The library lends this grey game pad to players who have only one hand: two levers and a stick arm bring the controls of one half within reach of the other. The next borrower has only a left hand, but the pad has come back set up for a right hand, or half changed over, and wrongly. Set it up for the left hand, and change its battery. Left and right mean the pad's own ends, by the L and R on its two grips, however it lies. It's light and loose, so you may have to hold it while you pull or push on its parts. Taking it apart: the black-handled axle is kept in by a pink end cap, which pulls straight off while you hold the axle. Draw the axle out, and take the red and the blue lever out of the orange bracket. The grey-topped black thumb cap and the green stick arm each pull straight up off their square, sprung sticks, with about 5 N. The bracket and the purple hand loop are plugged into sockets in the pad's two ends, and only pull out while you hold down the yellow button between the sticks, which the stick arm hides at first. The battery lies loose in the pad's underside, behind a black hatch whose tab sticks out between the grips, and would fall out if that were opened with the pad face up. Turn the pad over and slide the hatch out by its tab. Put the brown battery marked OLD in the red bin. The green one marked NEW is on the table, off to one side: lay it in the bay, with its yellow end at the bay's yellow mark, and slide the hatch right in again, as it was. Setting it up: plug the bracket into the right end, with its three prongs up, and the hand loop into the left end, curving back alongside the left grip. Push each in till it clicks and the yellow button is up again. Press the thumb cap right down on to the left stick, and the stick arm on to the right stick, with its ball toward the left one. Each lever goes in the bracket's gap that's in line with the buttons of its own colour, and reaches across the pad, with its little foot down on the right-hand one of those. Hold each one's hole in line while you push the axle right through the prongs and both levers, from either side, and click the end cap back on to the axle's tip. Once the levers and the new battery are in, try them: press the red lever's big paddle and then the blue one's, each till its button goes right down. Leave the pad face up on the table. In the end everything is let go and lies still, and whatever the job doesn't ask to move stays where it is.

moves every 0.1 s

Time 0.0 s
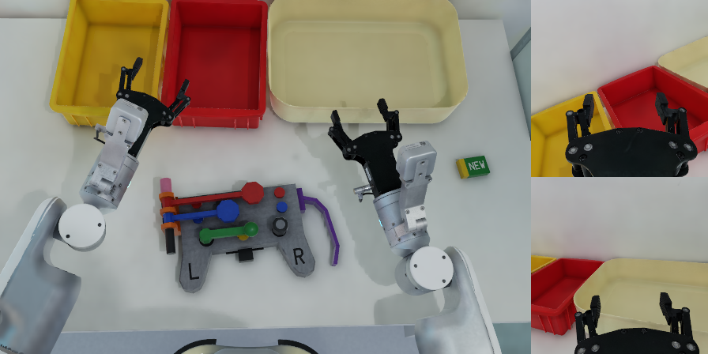C568 R541677353471496596596499529071e579683211 L465673364536495593591523466070e411680228

R514501488492494494500 L511505488498509509500
R528502476485487488500 L521510477497519517500
R539497472484486485500 L523510473497522520500
R538498471483486485500 L523511473497521520500
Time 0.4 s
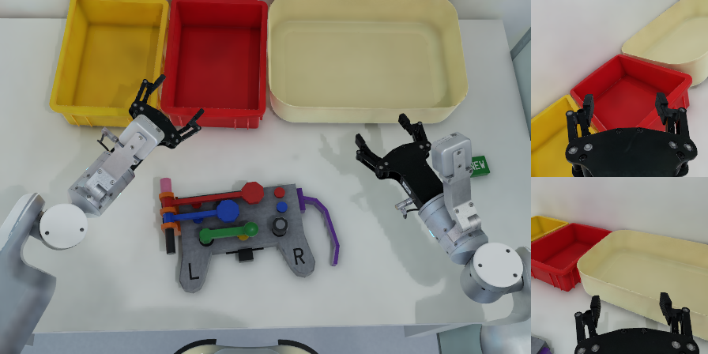C568 R551679343456522587588493547071e595674208 L473678354558510581572540443070e402674229

R537498471483485485500 L524510473497522520500
R538499472484485485500 L524510473497522520500
R538500473484486485500 L523507474497521520500
R539501473483486485500 L523507473497522520500
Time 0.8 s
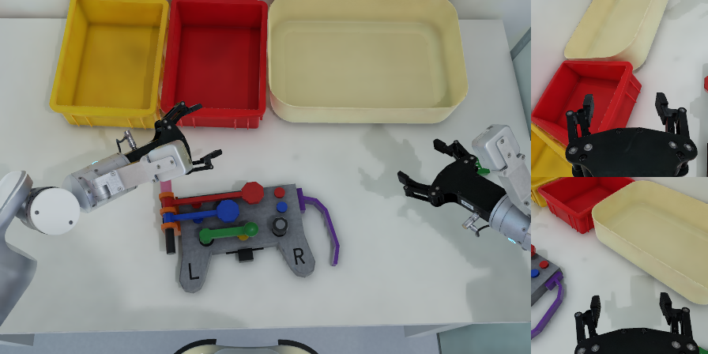C568 R565679330445552565572491568071e614656209 L484683342575535557535552422070e395666236

R539499474483486485500 L523505474498522520500
R540498475483487485500 L523504475497521520500
R534499478485488487500 L524502474497522520500
R531499482487490489500 L524500474498522519500
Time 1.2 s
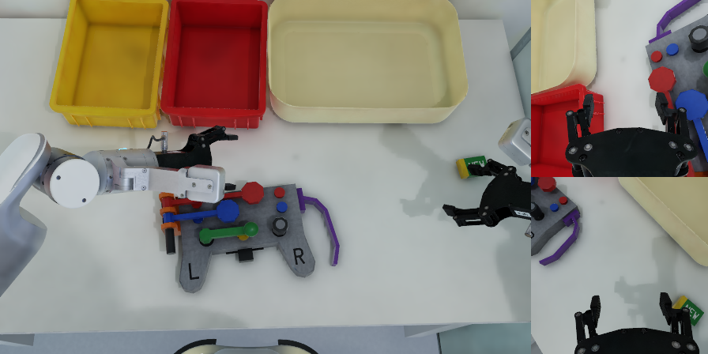C568 R579680319447576538556497583071e624636215 L493686330575560529491552415070e396659249

R523499486491492492500 L524500475497522519500
R517498491494495494500 L524499475497522520500
R508499496497498497500 L524497476498522519500
R503498501e503488501 L524498475497522519500e527465542
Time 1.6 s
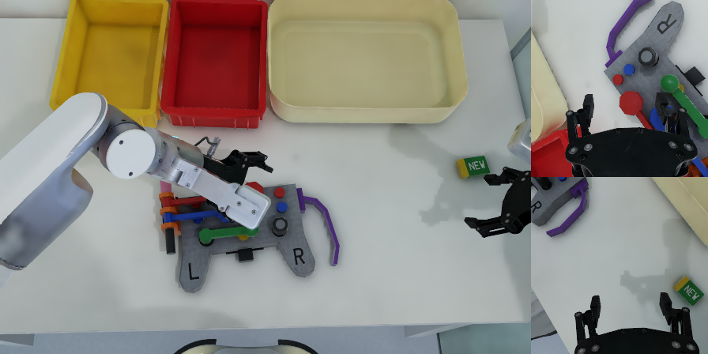C568 R584679316450582529550500586071e625631218 L501686320562578506455541421070e404652263

Re503487500 L522499477497519518491e527462538
R503500500 L517499481499518517491
L519504478498520518494
L520510476498521520500
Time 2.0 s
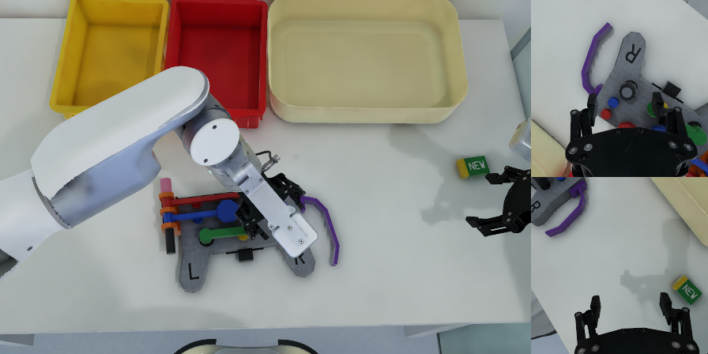C568 R584679316450582529551500586071e626628217 L512687307536592484423519439062e419633279

L515523481499519519500
L512533485499516516500e550472513
Re502491500 L508531489499510511500
Re502490500 L505524494500507508500
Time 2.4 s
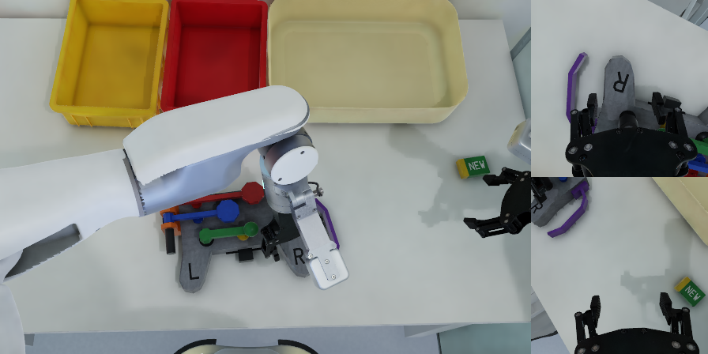C568 R584679316450581529550501586071e626627217 L517697301515596477411503455062e436622285

R502499500 L502512497500503504500
R500500501 L501504498e505493501
Le501492501
L498501502
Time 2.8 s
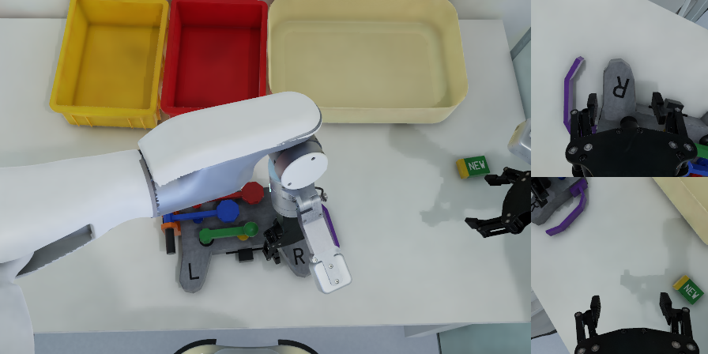C568 R584679316450582529550500586071e626626217 L517700301511597477409500458062e439620285

L500501500
hold
hold
hold
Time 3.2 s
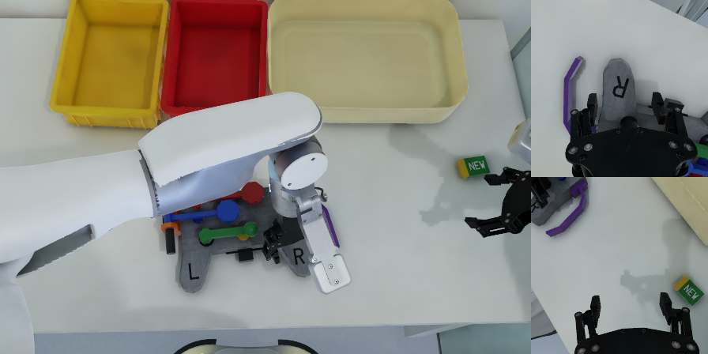C568 R584679316450582529550500586071e626626217 L517700301511597477409500458062e439621285

L502509498
L505518497500499499500
L504519496
L503516497e509493501
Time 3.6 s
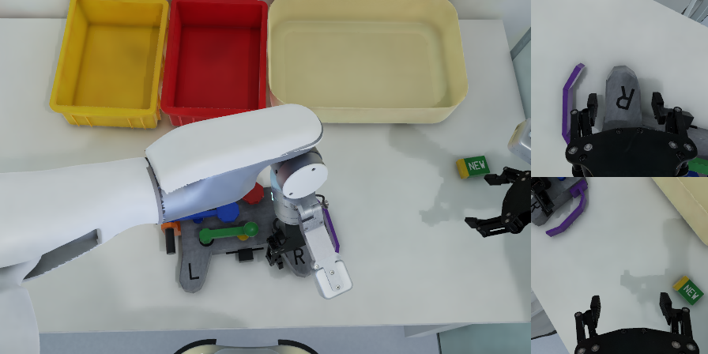C568 R584679316450582529550500586071e626626217 L519706299512596476410501457062e441623285

L503512498e510487501
L498508501
L499504501
hold
